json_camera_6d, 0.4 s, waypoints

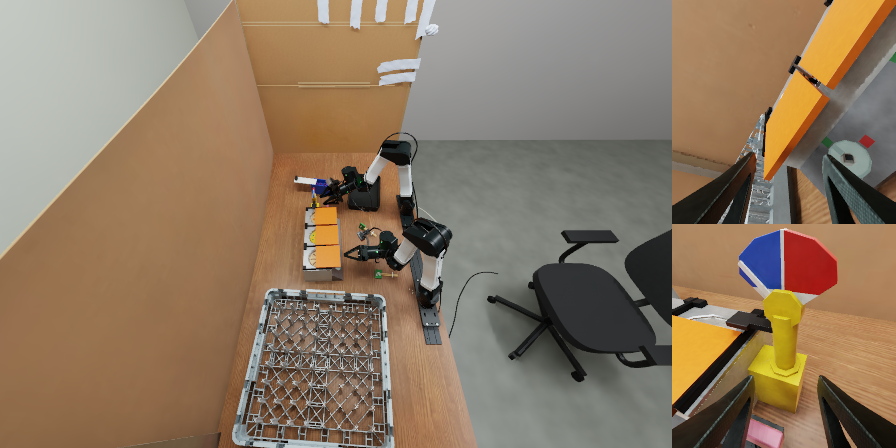R -64 -128 1293, -89 45 1, -37 -74 57, 50. L 49 133 1080, -99 10 10, 11 16 98, 52. Camera 1060, 0 -61 -79
{"right": {"position": [-0.064, -0.128, 1.293], "rotation": [-0.266, -0.503, -0.822, -0.368, -0.736, 0.569], "gripper": 0.050}, "left": {"position": [0.049, 0.133, 1.080], "rotation": [-0.082, -0.983, 0.166, 0.111, 0.157, 0.981], "gripper": 0.052}}

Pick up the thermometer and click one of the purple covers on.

{"right": {"position": [-0.104, -0.108, 1.294], "rotation": [-0.261, -0.508, -0.821, -0.368, -0.733, 0.571], "gripper": 0.050}, "left": {"position": [0.009, 0.136, 1.082], "rotation": [-0.048, -0.808, 0.588, 0.146, 0.577, 0.804], "gripper": 0.052}}
